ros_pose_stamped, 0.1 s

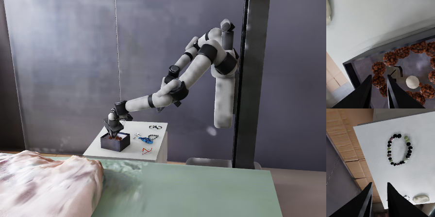R 357 -99 97, 30 -1 -95, 14 99 3, 19. L 559 190 54, 21 -34 -92, -72 58 -38, 19. Camera 35 1853 833, 14 -93 -34, -99 -15 0
right_pose: {position: {x: 0.3573, y: -0.0995, z: 0.0967}, orientation: {x: 0.070, y: 0.986, z: 0.006, w: 0.150}}
right_gripper: {position: 0.0188}
left_pose: {position: {x: 0.5593, y: 0.1895, z: 0.0540}, orientation: {x: -0.408, y: 0.890, z: -0.204, w: 0.027}}
left_gripper: {position: 0.0193}

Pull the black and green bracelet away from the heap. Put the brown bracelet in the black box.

right_pose: {position: {x: 0.3515, y: -0.0975, z: 0.0977}, orientation: {x: 0.077, y: 0.987, z: 0.009, w: 0.139}}
right_gripper: {position: 0.0191}
left_gripper: {position: 0.0304}
